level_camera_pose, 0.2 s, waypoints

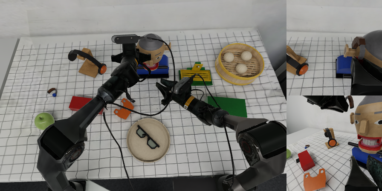R 53 684 387, -74 13 67, 68 18 71, 23. L -60 599 487, 0 55 84, 100 -1 1, 9. Camera 857, -3 90 44, 100 3 0
R513671347426513567568518571023 L485650372500555584600499501009

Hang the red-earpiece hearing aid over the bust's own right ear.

R513671347426513566568518571022 L485651375500556583600499500004
